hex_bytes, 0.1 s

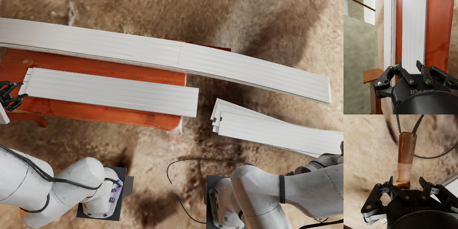R 699 1161 -95, -1 100 0, -52 -1 86, 88. L -707 808 362, 36 60 71, -8 78 -62, 55. Camera 948, 0 96 28, 100 0 0

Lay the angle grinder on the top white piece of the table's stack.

80780E87D7FB80782000B80080080080080080060D
